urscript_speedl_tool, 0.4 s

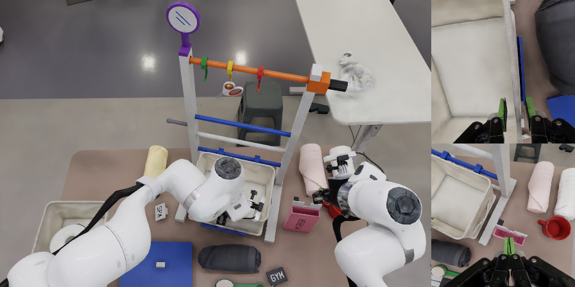R 308 883 407, -14 86 49, 97 2 24, 0. L 28 1063 414, 1 100 4, -24 4 -97, 30. Camera 1233, 0 84 55, 100 0 0

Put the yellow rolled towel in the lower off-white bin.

speedl(in_tool([0.000, 0.000, 0.000, 0.00, 0.00, 0.00]), a=5) # right
rq_move(255) # right
speedl(in_tool([-0.092, -0.045, -0.097, 0.06, 0.05, -0.45]), a=5) # left
rq_move(40) # left
